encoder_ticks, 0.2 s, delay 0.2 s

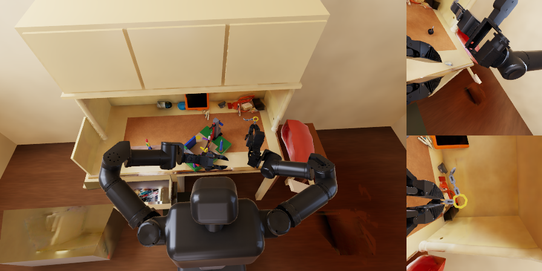R joints 80 -117 -50 -122 -85 -31 -66, 571 -286 208, 97 -19 -16, -20 -98 -8, 9. L joints 65 139 54 -123 52 -1 -7, 360 -96 182, 7 -86 -50, -84 22 -50, 26. Camera -165 36 1249, 55 -2 -83, -5 -100 -1
2958,722,1474,661,1085,1690,1293,9,2789,3633,2658,644,2637,2036,1966,26

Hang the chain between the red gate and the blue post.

2872,785,1563,763,1393,1821,1498,0,2805,3638,2656,582,2350,2005,2145,27
